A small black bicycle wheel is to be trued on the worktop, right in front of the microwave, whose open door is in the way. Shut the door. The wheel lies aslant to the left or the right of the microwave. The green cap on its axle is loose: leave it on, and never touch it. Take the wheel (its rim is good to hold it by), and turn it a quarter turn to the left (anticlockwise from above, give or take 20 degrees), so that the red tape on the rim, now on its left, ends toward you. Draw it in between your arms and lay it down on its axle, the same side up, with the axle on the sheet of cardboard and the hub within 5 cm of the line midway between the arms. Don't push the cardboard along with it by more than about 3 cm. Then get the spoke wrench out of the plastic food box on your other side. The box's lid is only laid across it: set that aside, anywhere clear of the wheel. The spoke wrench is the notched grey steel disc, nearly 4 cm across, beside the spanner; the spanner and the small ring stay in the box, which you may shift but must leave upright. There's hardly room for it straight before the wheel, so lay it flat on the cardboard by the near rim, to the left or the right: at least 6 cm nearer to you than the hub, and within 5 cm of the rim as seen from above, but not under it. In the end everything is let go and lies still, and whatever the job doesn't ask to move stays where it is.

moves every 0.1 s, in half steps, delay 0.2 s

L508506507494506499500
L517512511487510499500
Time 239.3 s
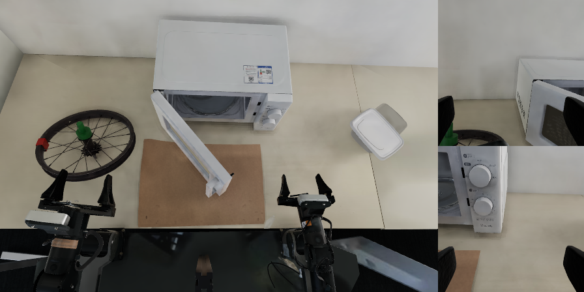C571 R574701295497527596600497504100 L431659285509502600599495491100

L540528526470522494479
L559540539458534493479
L587548543447540491471
L601552544441540490480
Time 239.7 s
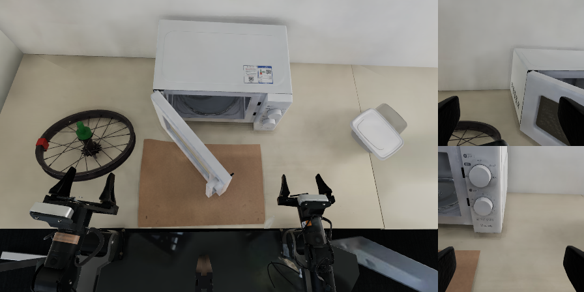C571 R574701295497527596600497504100 L434663287517513598598493484084

L598550539443536492470
L585532523460522494479
L594534521460518496490
L612538525457510499481
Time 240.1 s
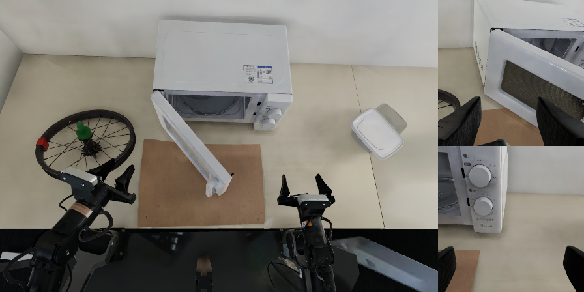C571 R574701295497527596600497504100 L449673294539542582592480467045

L631544532453508502482
L634546527457504501477
L627546522460502502485
L611538524472502502493
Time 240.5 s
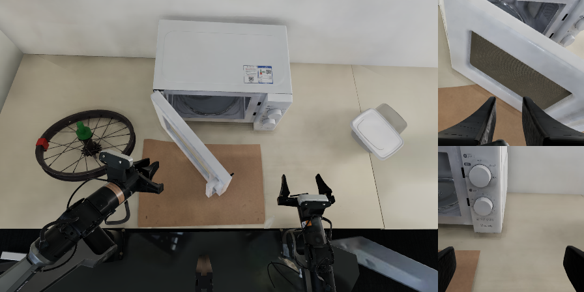C571 R574701295497527596600497504100 L467681297544563564590472466018

L596530529482500500500
L583518536492500500500
L579506543502500500500
L581498552511502504500
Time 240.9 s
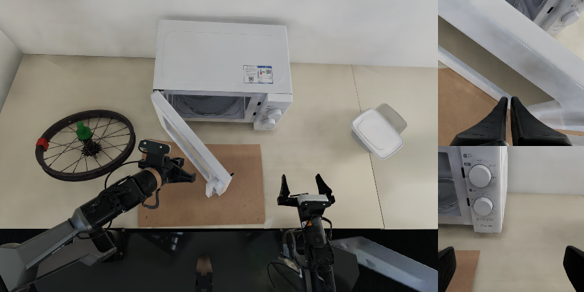C571 R574701295497527596600497504100 L484690301541575552591471471002

L586496559516502507500
L593492572519504510500
L597490584521504512500
L593490593521504514500
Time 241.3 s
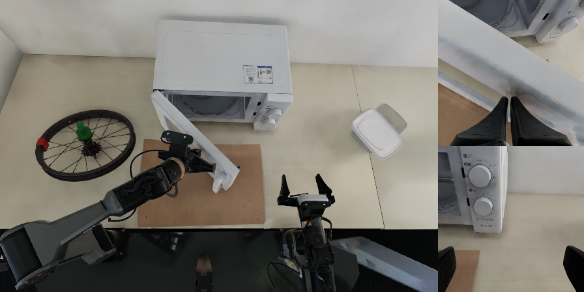C571 R574701295497527596600497504100 L496692310537575554592476470002

L586490596522504516500
L569492596520502516500
L556492592518502517500
L537494580515502515500
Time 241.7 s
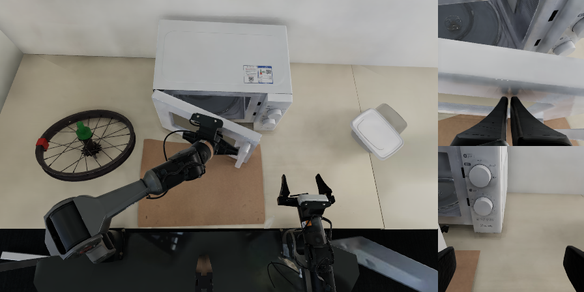C571 R574701295497527596600497504100 L511692325532572561593487466002

L523494571513502512500
L514494556508500509500
L508494547506500507500
L504494538505500505500
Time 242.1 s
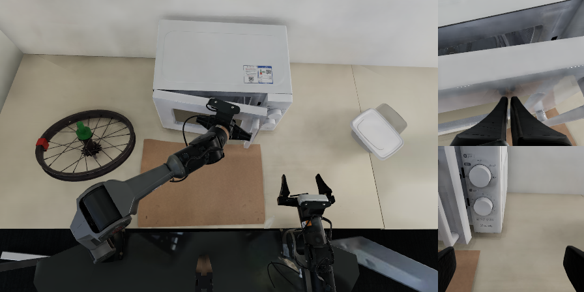C571 R574701295497527596600497504100 L518693337528570566593496464002

L504492540505500503500
L506494548506500501500
L507492554508502500500
L505492554510502500500
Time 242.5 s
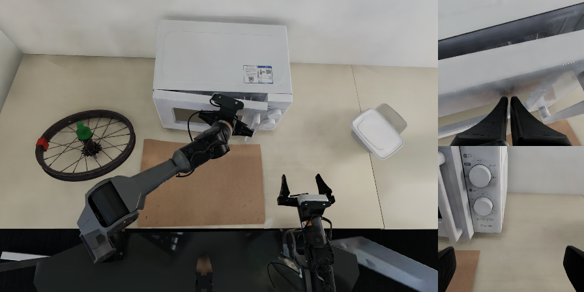C571 R574701295497527596600497504100 L519693339524572565594500465002

L503490554512502498500
L499488551511500496500
L497488546509500496500
L497488533508500498500
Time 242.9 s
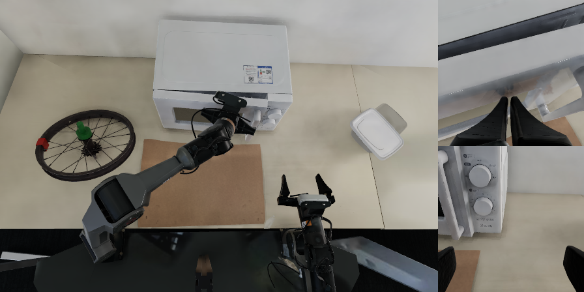C571 R574701295497527596600497504100 L520693342524572565593501464002

L500488518506500499500
L500488518
L500488518506500499500
L500488518506500499500
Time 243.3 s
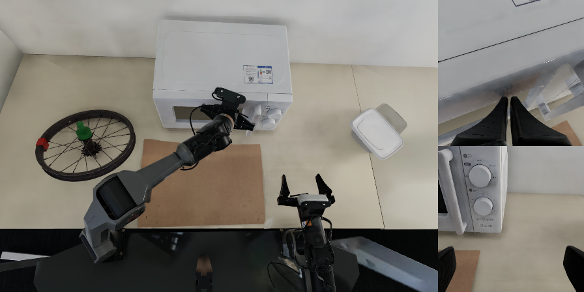C571 R574701295497527596600497504100 L520693345524571566593502464002

L500488518506500499500
L500490510505500497500
L500490500505500497500
L491494475504502501500
L481496451503504504500
L459496433498510509506
L445492424495514513506
L415492428492520520507
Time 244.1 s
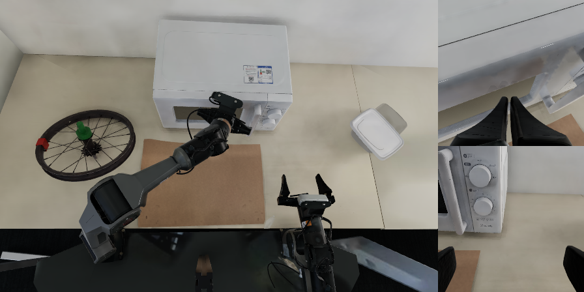C571 R574701295497527596600497504100 L516694340522572566593504464002

L395494430487524525506
L379498438486526530508
L366502445484526532505
L363504449484528532507
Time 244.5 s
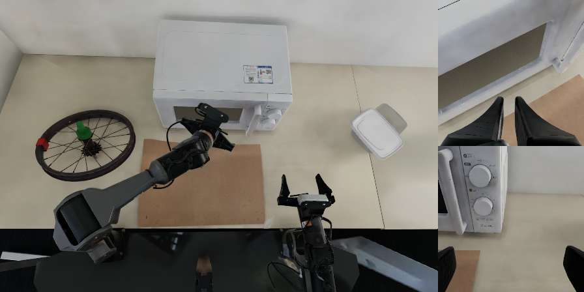C571 R574701295497527596600497504100 L502693329521577560587513453011

L363506449484530532505
L365506451486530530508
L367508450486530530506
L367508450486532530508
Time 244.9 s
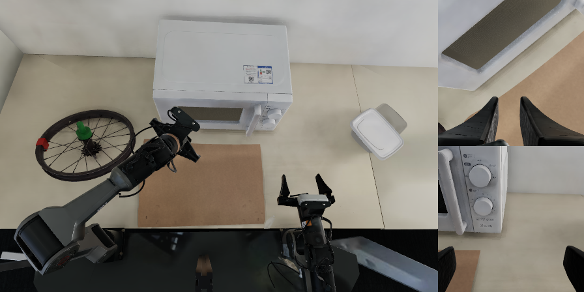C571 R574701295497527596600497504100 L478693321515585550576523439020

L367508450486532530505
L369508450487532527507
L371510450487532527505
L375510451487530527507
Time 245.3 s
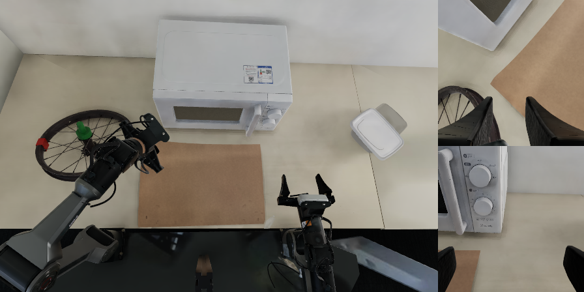C571 R574701295497527596600497504100 L455693314507591542560529425029

L377510450487530527505
L381508451487530525507
L385508451487530525505
L389508450489530525507
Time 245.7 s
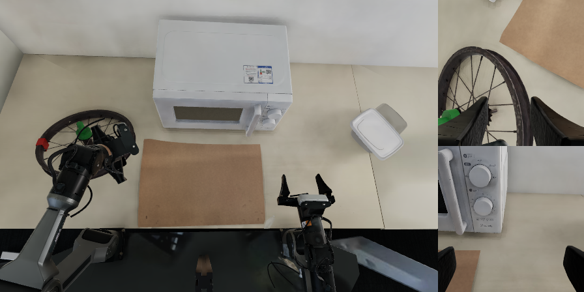C571 R574701295497527596600497504100 L432694307499594535542532415038

L391508449489528525505
L398508452488526523507
L403508455488526523505
L429506466491522516500
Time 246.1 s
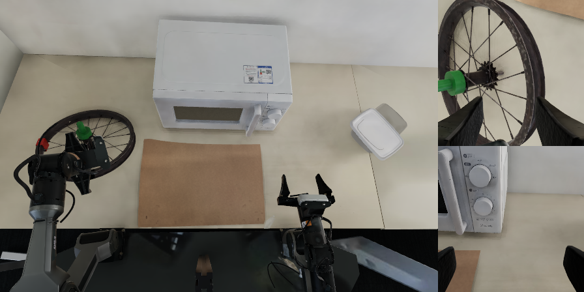C571 R574701295497527596600497504100 L412694300490595530524532408047

L454504475494516511500
L479502488499510504500
L495502497
hold
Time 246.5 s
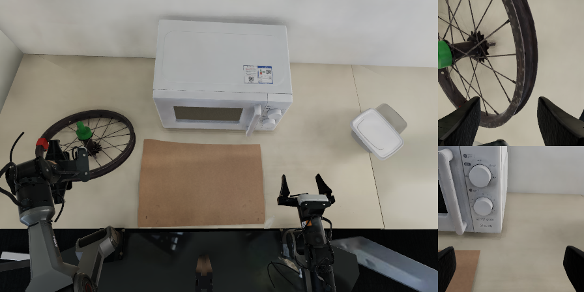C571 R574701295497527596600497504100 L399695294483595527512529405051

L504500501
L504500501
L504502501
L504502501
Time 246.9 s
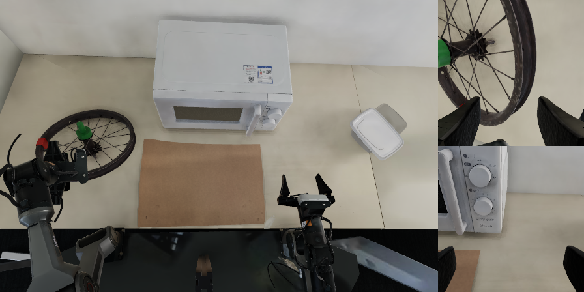C571 R574701295497527596600497504100 L399695294483595527510529405051

hold
hold
hold
hold
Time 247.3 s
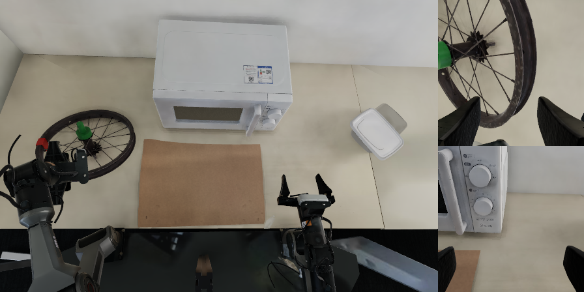C571 R574701295497527596600497504100 L399695294484595528510529405051

L500506500496500499500
L500514502493500495500
L502534502484500491500
L502554502475500487500
L504564501470500484495
L506568499468502484495
L505564497472502485500
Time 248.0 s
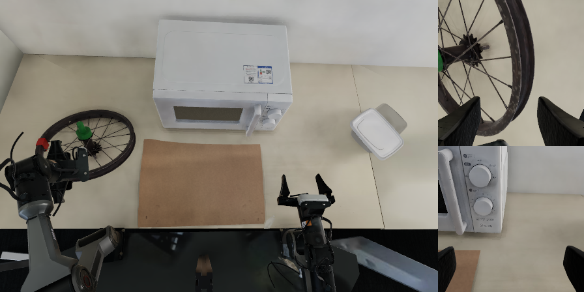C571 R574701295497527596600497504100 L399700295488597520511522403050

L505560495475502487500
L505554495477502488500
L504550497479500488500
L504538497484500491500
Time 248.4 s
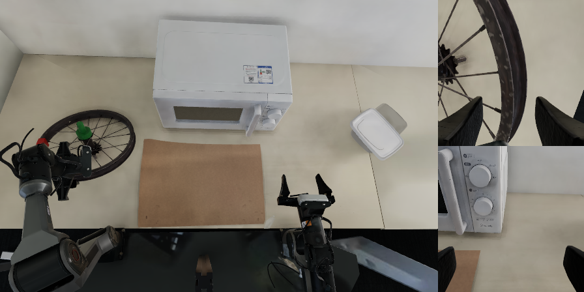C571 R574701295497527596600497504100 L400710294496600505513506401046

L504528497487500495500
L504516497491502498460
L502510498495502497460
L500506498496502499469
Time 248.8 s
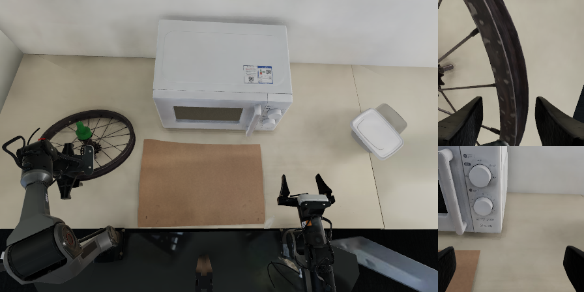C571 R574701295497527596600497504100 L400716294500600498513498401039

L497504507500500500479
L497504507500502500479
L497504507500502500479
L497504507
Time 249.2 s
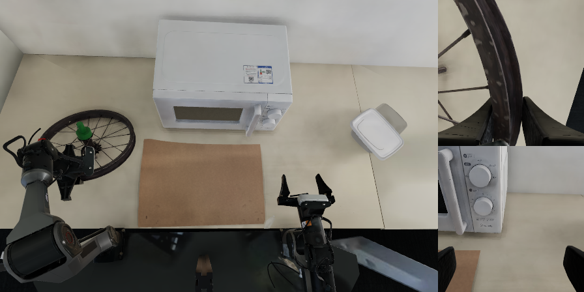C571 R574701295497527596600497504100 L400716293502600495513495401022

L497504507
L498504509
L498502509
L498502509
L498502509
L498502509
L498502509
L498496509502500502490
L500492510505500503490
L508480509507496503490
L516470509509494504490
L532464508511488504490
L544460507513482505490
